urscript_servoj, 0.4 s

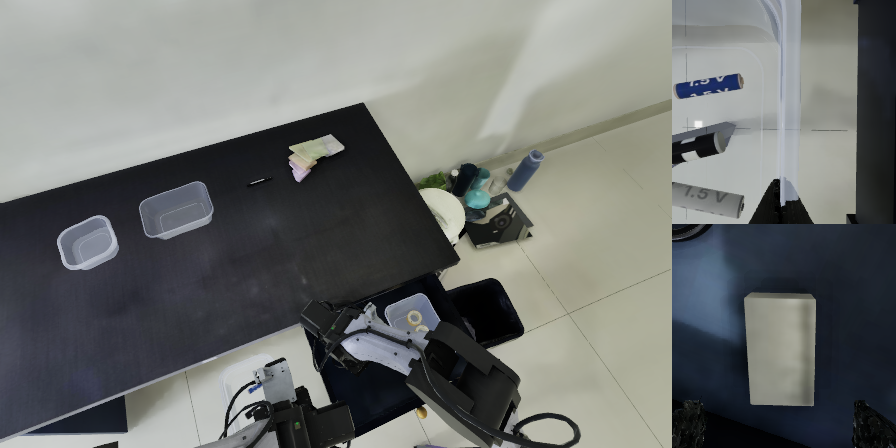R joints 52 126 74 -38 7 98, 242 -29 -69, 9 -8 -99, -72 -69 -1, 67. L joints -73 91 47 -51 -24 -95, 129 112 27, 37 17 -91, 35 -93 -3, 2. Camera 77 14 832, 49 -2 -87, -3 -100 1
servoj([0.9155, 2.1959, 1.2900, -0.6666, 0.1159, 1.7126]) # right
rq_move(73) # right
servoj([-1.2821, 1.5812, 0.8250, -0.8850, -0.4136, -1.6656]) # left
rq_move(250) # left

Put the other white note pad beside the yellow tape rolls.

servoj([0.9050, 2.2808, 1.2663, -0.5552, 0.1133, 1.6832]) # right
rq_move(69) # right
rq_move(255) # left
